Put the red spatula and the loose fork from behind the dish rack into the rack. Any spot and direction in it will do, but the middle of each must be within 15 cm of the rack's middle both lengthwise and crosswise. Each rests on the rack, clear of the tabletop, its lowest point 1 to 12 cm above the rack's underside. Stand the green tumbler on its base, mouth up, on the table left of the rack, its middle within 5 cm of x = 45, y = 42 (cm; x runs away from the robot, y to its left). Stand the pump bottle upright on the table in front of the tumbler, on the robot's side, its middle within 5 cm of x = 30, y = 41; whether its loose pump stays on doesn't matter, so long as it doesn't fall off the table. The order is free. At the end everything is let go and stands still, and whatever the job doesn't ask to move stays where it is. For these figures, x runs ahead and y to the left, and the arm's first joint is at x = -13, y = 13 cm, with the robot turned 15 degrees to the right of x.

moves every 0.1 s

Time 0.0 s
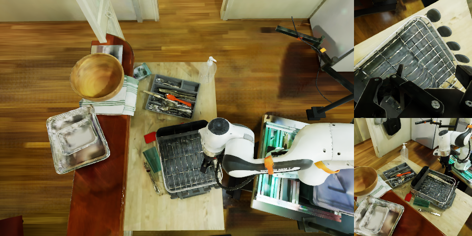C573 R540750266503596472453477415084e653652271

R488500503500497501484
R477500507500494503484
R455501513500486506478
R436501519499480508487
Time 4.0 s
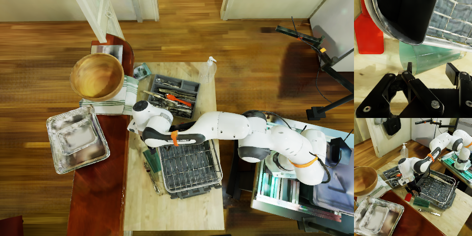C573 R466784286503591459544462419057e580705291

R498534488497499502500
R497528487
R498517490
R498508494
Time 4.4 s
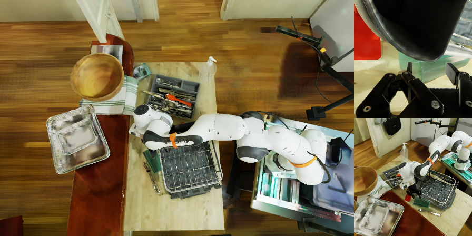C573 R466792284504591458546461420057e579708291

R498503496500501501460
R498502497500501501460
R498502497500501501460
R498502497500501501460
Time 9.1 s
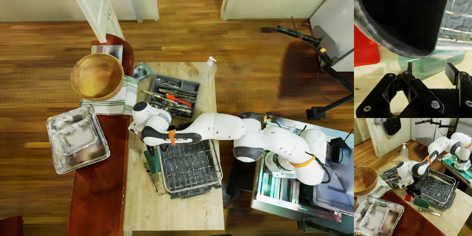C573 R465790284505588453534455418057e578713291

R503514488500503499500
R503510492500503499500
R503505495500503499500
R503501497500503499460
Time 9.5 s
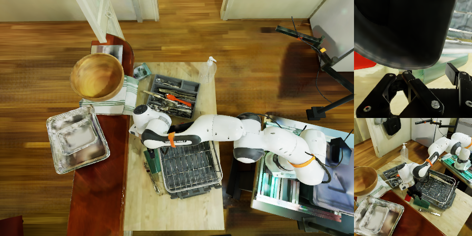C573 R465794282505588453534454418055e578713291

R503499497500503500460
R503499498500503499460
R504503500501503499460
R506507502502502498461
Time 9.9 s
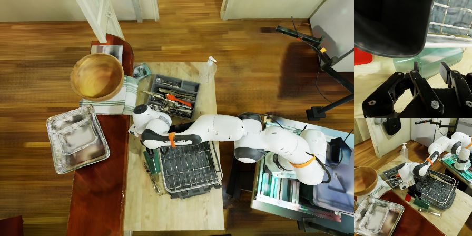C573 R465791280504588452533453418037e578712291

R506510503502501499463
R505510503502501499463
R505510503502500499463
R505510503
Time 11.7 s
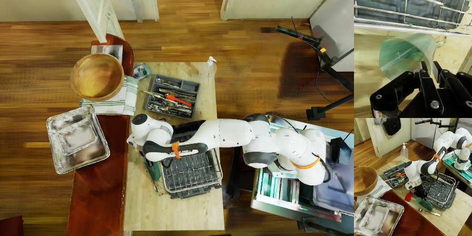C573 R467778263504588452532454417011e582698284

R516483453502500499487
R516475454507500500491
R515465455512500501494
R513462447515496503495
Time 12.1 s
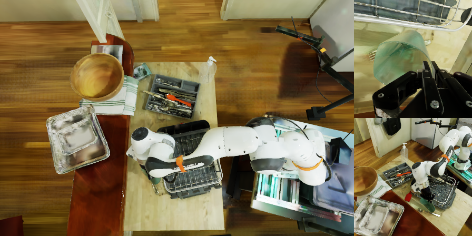C573 R468772249502590457533459415006e585692278

R512462438517492504495
R512472429516487504495
R511482424516484504495
R516490424515483505495
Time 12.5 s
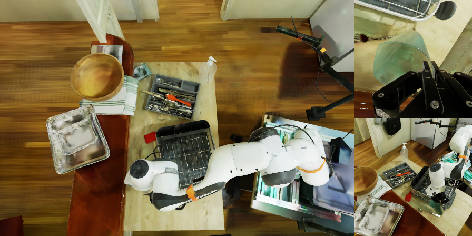C573 R472764226502596471546474415005e588687266

R520493426514482506495
R531495435513483506495
R541495444512483507495
R555496458511485506495
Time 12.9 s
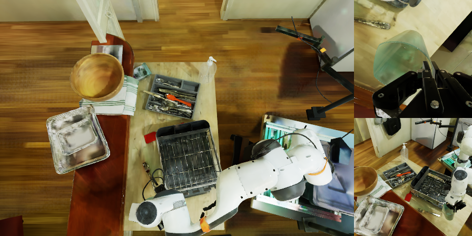C573 R479764203499598483562487423005e592684256

R566497469511486506495
R576498481510487505495
R583499488509488505495
R580504494507490505495
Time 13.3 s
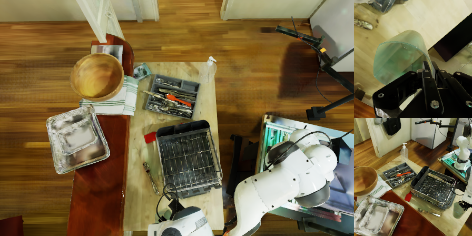C573 R497765192496599490573496432005e604673253

R575508498506491505495
R557516503505494504495
R540521506504496503495
R522515507503499502495
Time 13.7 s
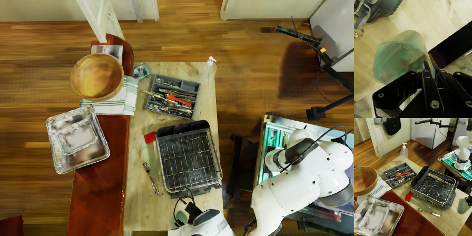C573 R513770191493600493577501437005e614665254

R511508507
R504500504
R501495503
R500493503
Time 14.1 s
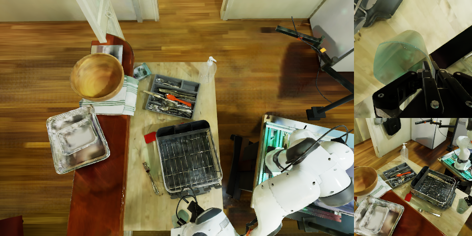C573 R515773191493600494577502437005e614665255

R500493503
R501494502
R502496502
R502499501
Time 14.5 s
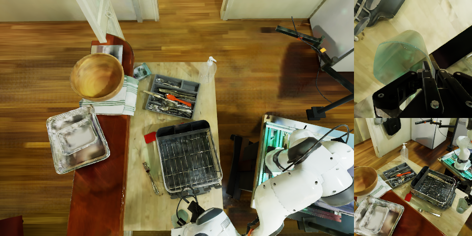C573 R515771192491599494577503436005e615664255

R502501501
R502501500
hold
hold
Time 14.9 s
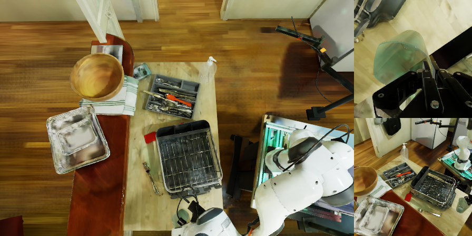C573 R515771192492600495577503436005e616664255

hold
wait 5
R500506497500500502495
R501512495500500504495
R501517493500500505495
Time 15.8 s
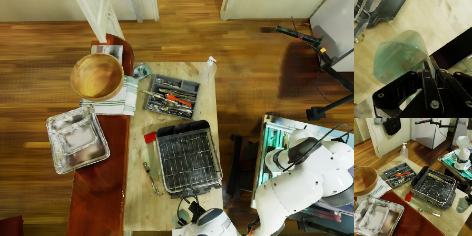C573 R515772192491599496577504436005e616664255

R502522492499499506495
R502522493499499505495
R500520495499500504495
R499518497499500503495
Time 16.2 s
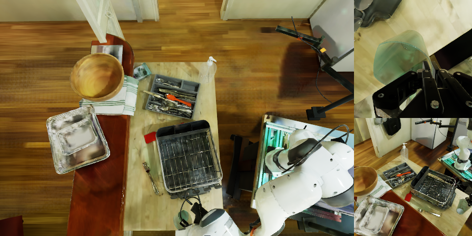C573 R517777190487599496577507437005e616664254

R497516498
R497513498
R496510498
R496508498
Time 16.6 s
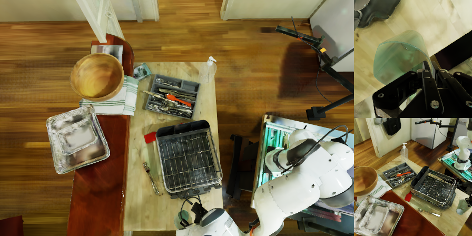C573 R517779190487599496577507437005e615665254

R496507498
R496507498499500502518
R496507498499500502518
R497506499499500501517
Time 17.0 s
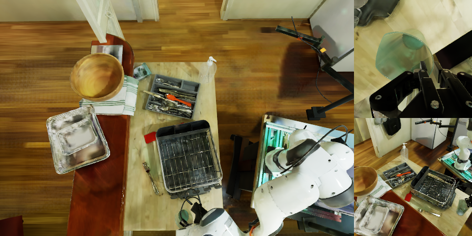C573 R516779190486599495577508437019e615665254

R498505500500500501508
R499503500
R500500500
R500500500
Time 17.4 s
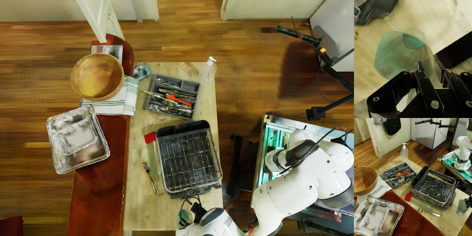C573 R516780190485599495577508437023e614665253

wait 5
R500486500
R500472500
R499457501
R500445503500501499500
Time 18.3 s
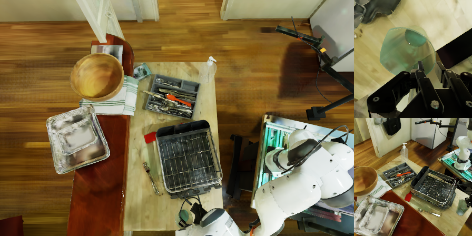C573 R515775190483599495577510437023e616664254

R498451507500504498500
R497461511500507497500
R487475522500517495500
R478484531500526493500
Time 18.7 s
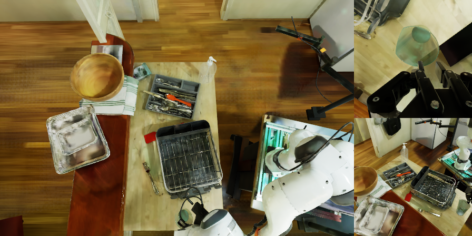C573 R512763194483599498570511429023e619662256

R466490542500538492505
R457494547500546491505
R452500548499551490505
R450504546498554490500
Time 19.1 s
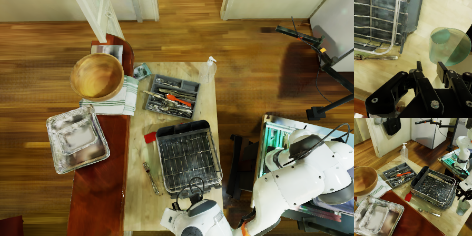C573 R502761211489599506532509406028e614665256

R450510543496555490500
R449514542495555490500
R449521541493554490500
R449526541493553491500
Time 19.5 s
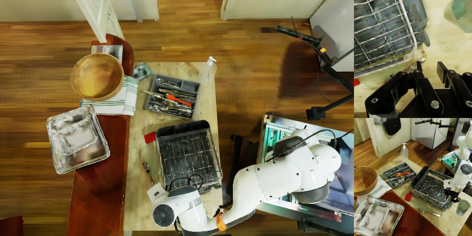C573 R488764227499600506476505403029e602673257

R453530536493546492500
R457531531493540493500
R462532524493535494500
R465532521493531495500
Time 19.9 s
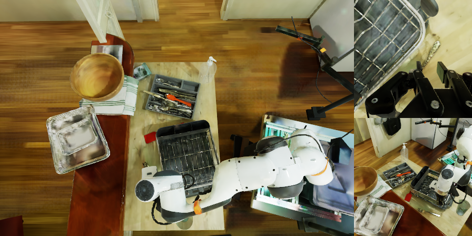C573 R477774240504600500438503421029e591685259

R468532520493529496500
R469533520493527496500
R471534520493525497500
R471535520493524497500
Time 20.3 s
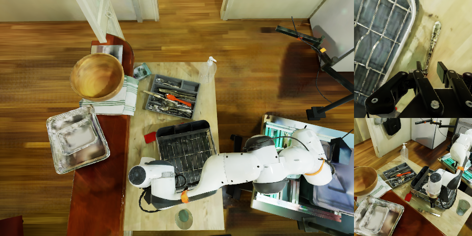C573 R469784248505600496419502441029e583695262

R475531515494520498500
R478527511494516498500
R485516503495510498500
R490507498495505498500
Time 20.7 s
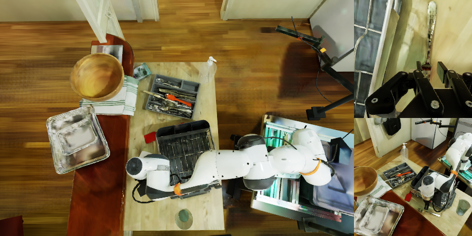C573 R463792254504600493411501454029e579704264

R495500494495502498500
R498497493495501498500
R500497494496501498500
R501498495496501498500
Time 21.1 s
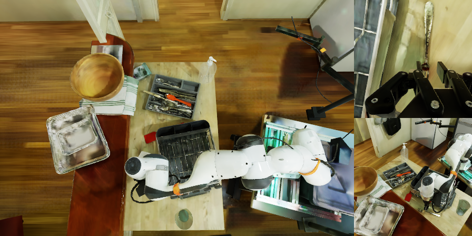C573 R463792253505600492411501455029e578707264

R500499497496501499500
hold
hold
hold
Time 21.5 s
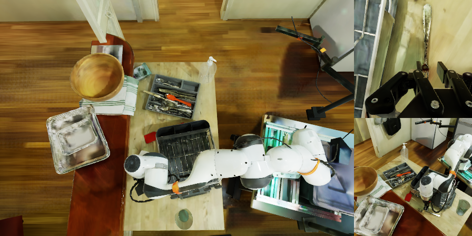C573 R463792252505599489410500457029e578708265

hold
R500500498
hold
hold
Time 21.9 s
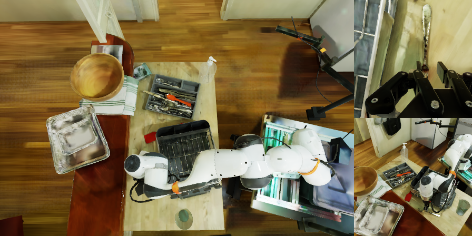C573 R462792252505599489410500457029e578708265

hold
hold
hold
hold
R501507497506500503500
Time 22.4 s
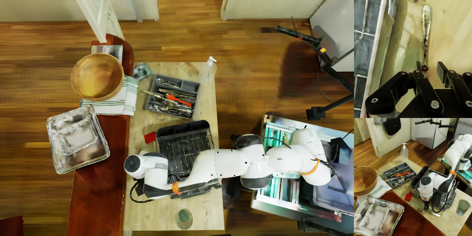C573 R462792252505599489410500456029e578708265

R502514493512501506500
R502528493513501505500
R506539495511502503500
R507537500508502502500
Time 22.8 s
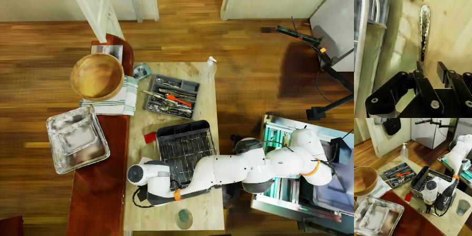C573 R462800248502600496411500455029e578708261

R504534507506502502500
R502527511505502502500
R501522510504502502500
R500513508504502502500
